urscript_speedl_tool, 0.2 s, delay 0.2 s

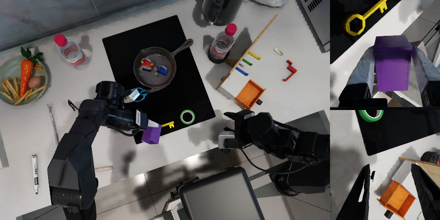R 195 750 86, -49 76 43, -8 -53 84, 42. L -49 801 76, 68 72 -10, 73 -69 -2, 39. Camera 906, 0 99 16, 100 0 0

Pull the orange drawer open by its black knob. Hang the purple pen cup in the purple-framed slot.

speedl(in_tool([0.100, -0.010, 0.014, -0.01, -0.02, -0.52]), a=5) # right
rq_move(132) # right
speedl(in_tool([0.019, 0.109, 0.099, -0.22, 0.00, -0.23]), a=5) # left
rq_move(255) # left
